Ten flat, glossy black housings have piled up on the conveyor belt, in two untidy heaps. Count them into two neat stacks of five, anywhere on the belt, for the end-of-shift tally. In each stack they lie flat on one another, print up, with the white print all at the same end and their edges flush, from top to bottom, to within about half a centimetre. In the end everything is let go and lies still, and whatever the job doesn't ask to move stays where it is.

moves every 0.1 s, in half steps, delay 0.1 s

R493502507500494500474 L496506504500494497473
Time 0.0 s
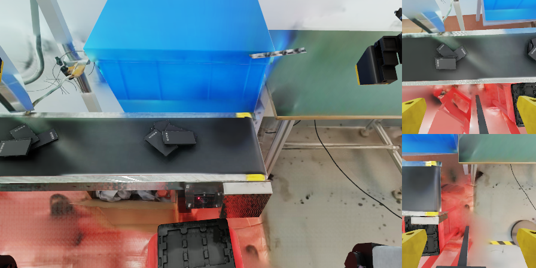C552 R584568336497589545600500505094 L408566331497587549600502501094

R486504515499488499474 L492510509497490494473
R469508534497474497486 L482526519495478487486
R453512552496460496500 L476538529492466482500
R438512562497450494500 L470546535492458479500
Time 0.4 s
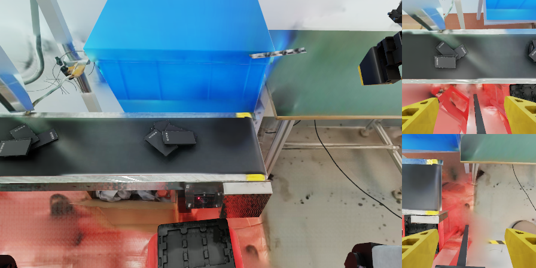C552 R582570338496590543599500510069 L407568332497588547600500507068

R431512564500444494500 L469548537492454476500
R425514558501444496500 L468548535493452478500
R420514554501442496500 L466548534493450478500
R441508538501458499500 L477534525496462483500
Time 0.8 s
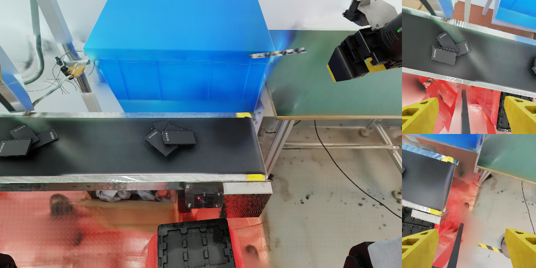C552 R572574348488592538594498535069 L402576337497591540596491528068

R441508535503458500500 L477534522498462485500
R436512534503456500500 L475536521496460483500
R440508529503460500500 L478532518497468486500
R432516530500458500500 L475540518495464485500
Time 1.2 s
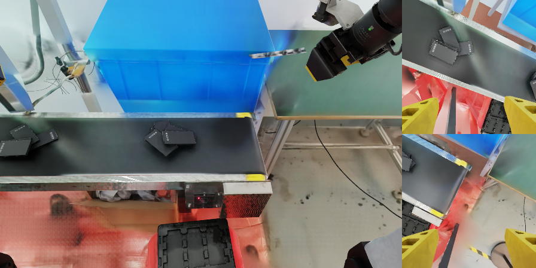C552 R563576353482592534585496553069 L398582340497593537588485545068

R428520529500456500500 L475544518494462483500
R437514524501462501500 L479536514497468486500
R430520523501458501500 L478540515495466485500
R426522522500456500500 L477544514495462485500
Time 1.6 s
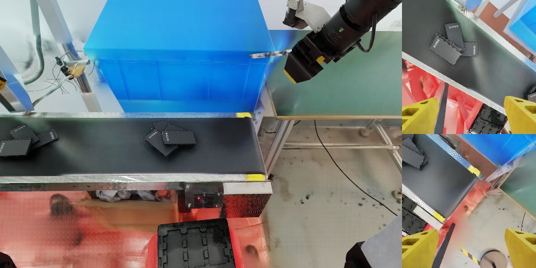C552 R554580358478593530573496568069 L395588342497594534578481560068

R430516520501460501500 L479538514494466486500
R423522516499458501500 L478544512492464485500
R423526513499458501500 L478546509492462485500
R430522512500462503500 L480540507494466486500
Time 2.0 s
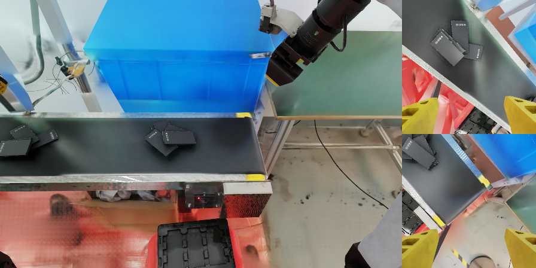C552 R544584361474593525560495580069 L392594344497595530566479572068

R424528506499458501500 L479546505494464486500
R421530503499456501500 L479548505494462486500
R425526505500460503500 L480544504494466486500
R421530501499458504500 L479546502492464485500
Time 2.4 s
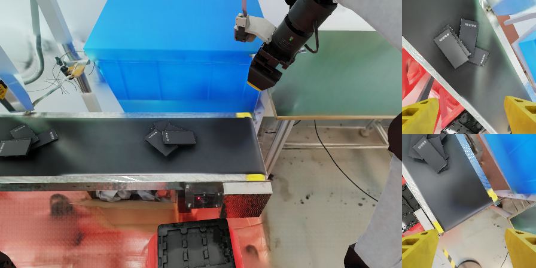C552 R533589363471594519544495590069 L388600345498596527551478583068

R419534496497458503500 L479548502492462485500
R425530496499462504500 L483546501494464486500
R419534491497458503500 L483550498491464486500
R417538487497458503500 L483550498491462486500
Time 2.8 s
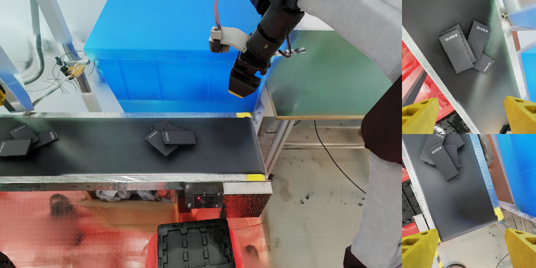C552 R522594363468594514526495596069 L385606345499597524535478591068

R424534488499460504500 L483546498491464486500
R423540481496460504500 L483550495491464486500
R421540477496458504500 L484550494491464486500
R424538479497460503500 L486546492490466488500
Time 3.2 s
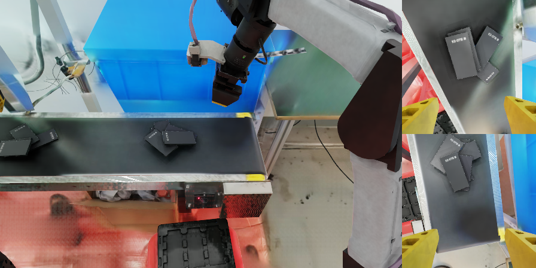C552 R511600362467594508509495600069 L382612345500598520519480596068

R421542474496458504500 L490542493491472489500
R421544468496458504500 L493538493494478489500
R429538470496462504500 L497532492495482490500
R441540473496468502500 L500542494495488487500
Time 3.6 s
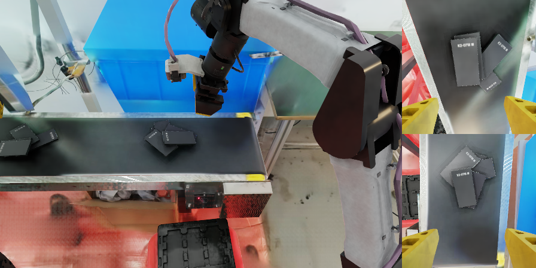C552 R500606359466594501490495599069 L380618345502598518506481598068

R450540478496474502500 L501552499498494485500
R467548486496482499500 L503550500498498485500
R477552493496488496500 L504542498498500487500
R486554495494494495500 L504526498498500490500
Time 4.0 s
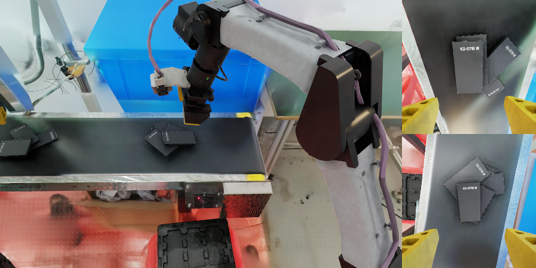C552 R493612357466594498479495598069 L379624345506598518501481598068

R491554492494496492500 L506520497498502493500
R495552490493496490500 L505518494497502494500
R498548490493498490500 L505518491495502493500
R500546489493498490500 L504516490495500493500
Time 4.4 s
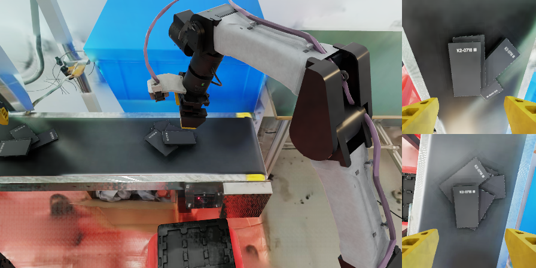C552 R491616358467594498478494597069 L380625346507598520501480598068

R501542490493498490500 L504516490494500495500
R501542487493498490500 L505514488494500495500
R501544487493498490500 L505514488494502495500
R502540486493498490500 L505514488494502495500
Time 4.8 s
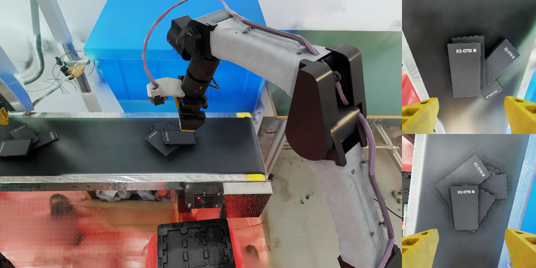C552 R491619358469595498478494597069 L379625347507598521501479598068

R504534484491498492500 L505514488494502495500
R504530484491498492500 L505514488494500495500
R504528484491500492500 L505514488494500495500
R504526484491500495500 L507512490494500495500
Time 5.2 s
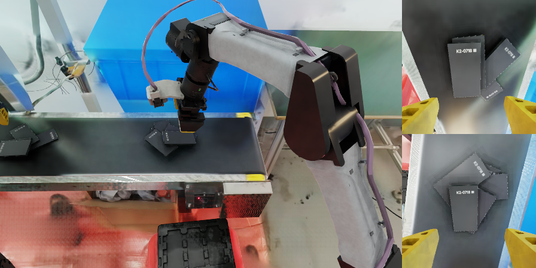C552 R490620359470595499478494597069 L379625346508598520501479598068

R502524483491498495500 L505510491496500496500
R502524483491498495500 L505508491496500496500
R502522483491498495500 L505508491494500497500
R502522483491498495500 L505508491494500497500
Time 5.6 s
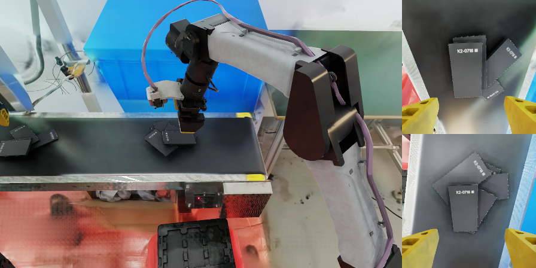C552 R490621359470595499478494597069 L379626346508598520501480598068

R505522483491498495500 L505508491494500497500
R504522484491500495500 L505508491496500496500
R505518486493500496500 L505508491496500496500
R504512490493500496500 L504508493
R504510490494500497500 L504508493
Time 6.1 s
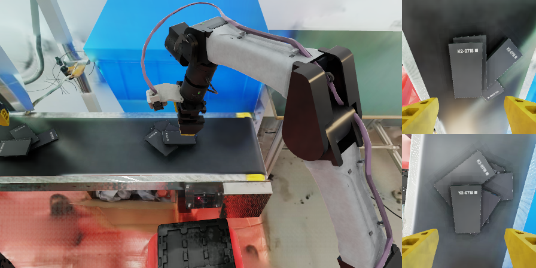C552 R490623358471596497477496597069 L379626346508598520501480598068

R502506491 L504506493
R501504493 L504506493
R501504493 L504506493
R502504491 L504506493
R502504491 L504506493
R502504491 L503506494
R502504491 L503504494
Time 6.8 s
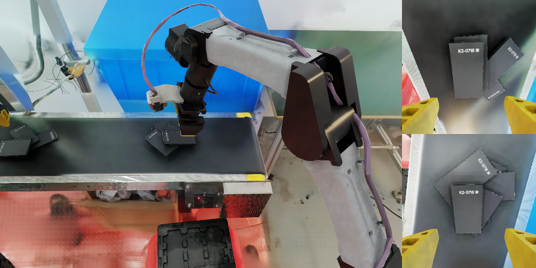C552 R491623358471596497477496597069 L380626346509598520501480598068

R502504491 L501502496
R502504491 L503500497
R502504491
R501504493
R501504493
R501504493
R501504493
R501504493
R501504493
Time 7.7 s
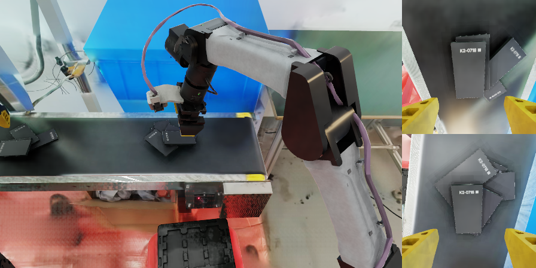C552 R491623358471596497477497597069 L380627346509598519500481598068

R501502493
R501504493
R501504493
R501502493
R500526492 L499518504499500501500
R500544492 L496534507499500504500
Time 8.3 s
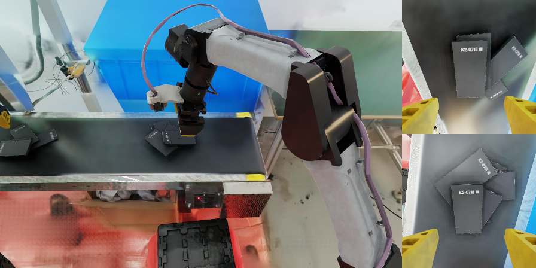C552 R491624357471596496477497597069 L380627345510598518500481598068

R498554493499498499500 L496544510
R493538499 L493538510
R487528505 L491530513502498507500
R490526505 L491522516503498508500
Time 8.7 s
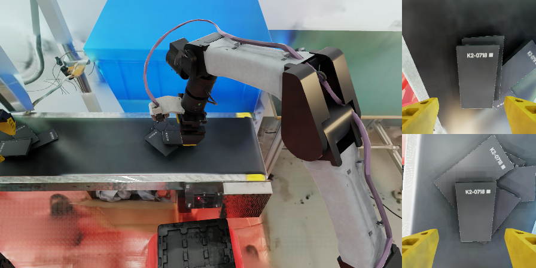C552 R491631356473596494477499597069 L380633345511598516500484599068

R493528505 L492522514500498508500
R496530502 L493522513500500508500
R496526502 L495518512499498507500
R496526499 L495518509502498507500
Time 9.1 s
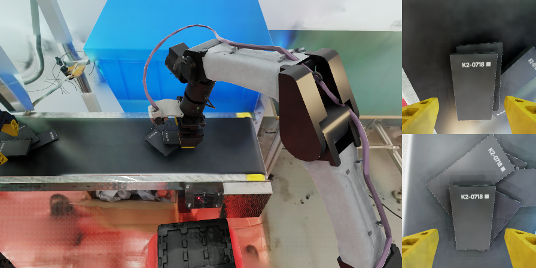C552 R490634356472596496477498597069 L380636346510598516501484599068

R496524499 L495518509502498507500
R496524499 L498518509500498506500
R497518500 L496512510500498506500
R499514499 L496508507
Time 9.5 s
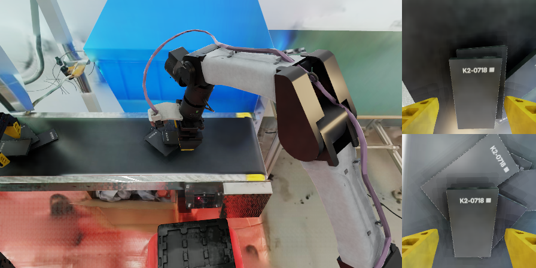C552 R490637356472596496476497597069 L380639346509598515501484599068

R499510499 L496502507503496506500
R500506497 L495500506502496504500
R500508497 L496500504
R501508499 L496500504
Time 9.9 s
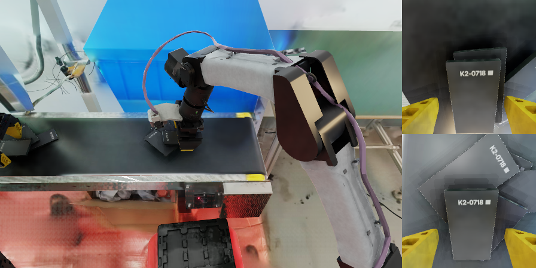C552 R489637357472596496476497597069 L380639347509598516501484599068

R501508499 L496500504
R503508497 L496498504
R503508497 L496498504
R503508497 L496500504
R501508499 L496500504
R501506499 L496498504
R501506499 L495498506
R501506499 L496500504
R501504499 L496498504
R500506497 L496498504502498504466
R499506499 L496498504502498504466
R499506499 L496500504502498504481
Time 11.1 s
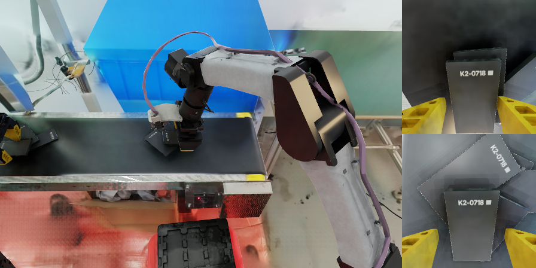C552 R490637357472596496476497597069 L380639347509598516501484599048

R499506499 L496500504502498504491
R499504499 L496500504500498506491
L496500504502498504491
L496498504
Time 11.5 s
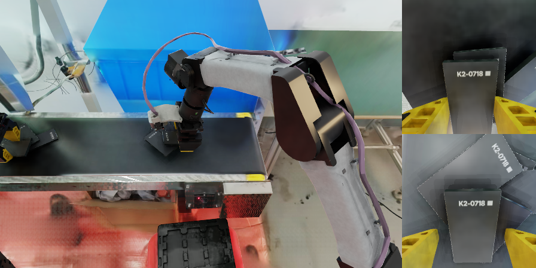C552 R489638356472596495476498597069 L380639347509598516501484599043

L496498504
L496498504
L496498504
L496500504
L496500504
L497500503
hold
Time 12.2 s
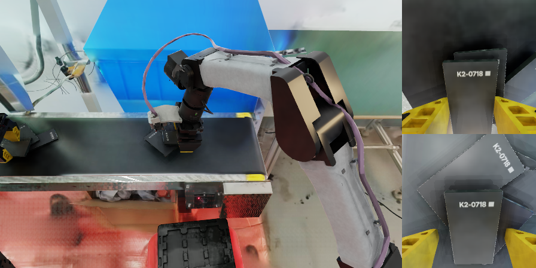C552 R489638356472596495477498597069 L379639347508598516501484599043

hold
R499498501500498500465
R500498503500498500465
R499498501501498501482
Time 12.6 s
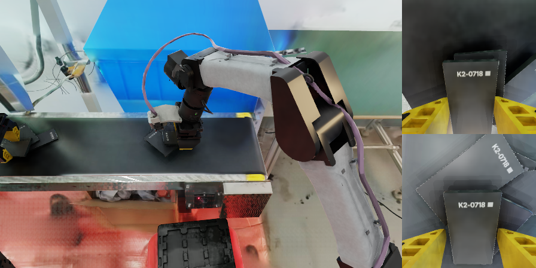C552 R489638356472596495477498597048 L379639347508598516501484599044

R501498499500498500492
R501498499500498500492
R501498499500498500492
R500484500 L499484501
R500472500 L500470503
R503448500 L502448504
R504432498 L500424506
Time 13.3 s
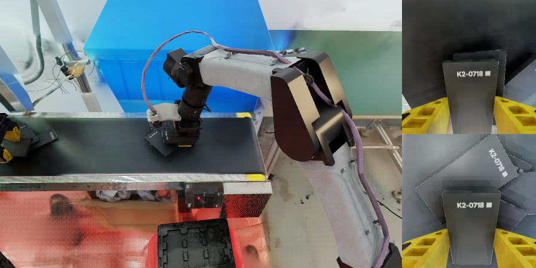C552 R489637357472596496477497597043 L379639347508598516501484599044

R537446498504490493490 L528428517496500504490
R568464500507484487490 L555440523493498507490
R568478497504484487490 L556460516493500505490
R582476496507480487490 L563476509490496505490
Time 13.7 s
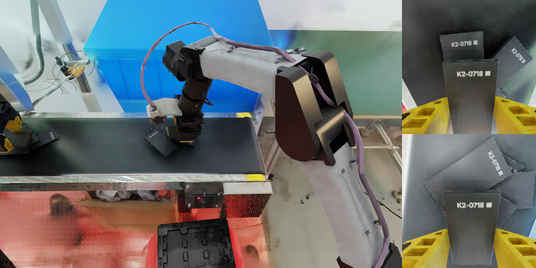C552 R491633357475597495473498596043 L385633351506599514503486599044

R588472502511476488490 L560480509490494507490
R599474499512472487490 L566482514489492512490
R578470504514474491490 L556482516492494509490
R574472502512474492490 L560484514493494510490
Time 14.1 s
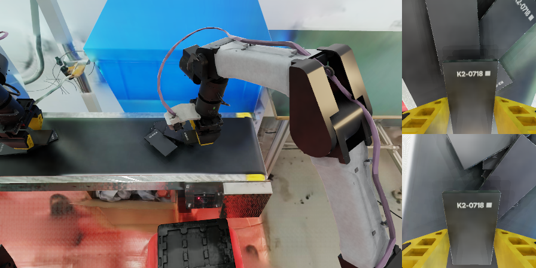C552 R504635356484598493464501593043 L396633353503600508504492600044

R574478500511472491490 L558490507491492513490
R583482495509470490490 L567496504489490515490
R568478497510476493490 L555496505489492512490
R550482502511480494490 L558498502491492513490
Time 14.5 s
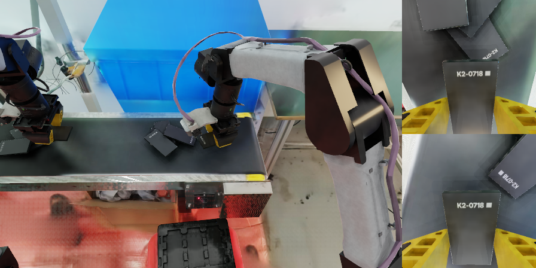C552 R515636355491599493454502589043 L408632355497600506505495600044

R531486504510484495490 L558502499489492515490
R524490503510488495490 L558502493491492516490
R519508503510492493490 L548510495492494512490
R514522505510494493490 L529516494493492507490
